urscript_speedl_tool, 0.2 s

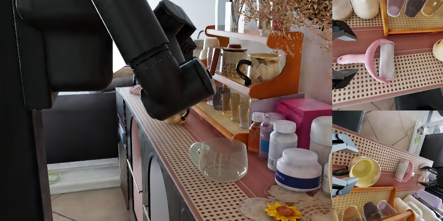R 18 227 1080, -7 75 66, 90 -24 36, 53. L -47 269 1429, 33 93 -18, -94 31 -13, 61. Camera 363, 0 27 96, 100 1 0

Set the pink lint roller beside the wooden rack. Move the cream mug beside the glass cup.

speedl(in_tool([0.058, -0.004, 0.049, 0.15, -0.01, -0.15]), a=5) # right
rq_move(137) # right
speedl(in_tool([-0.035, 0.011, 0.001, -0.12, -0.07, 0.19]), a=5) # left
rq_move(110) # left
